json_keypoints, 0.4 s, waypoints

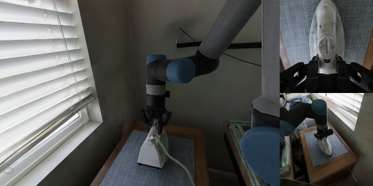R 387 -116 139, 1 20 -98, -100 3 0, 30. Camera 269 344 500, 33 -87 -37, -94 -32 -8
{"arm": {"points": [386.0, -140.0, 256.9, 411.9, -116.5, 139.3, 361.4, -115.1, 139.3]}}

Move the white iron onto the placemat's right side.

{"arm": {"points": [388.5, -140.6, 254.0, 399.1, -116.7, 136.4, 379.0, -116.4, 136.4]}}
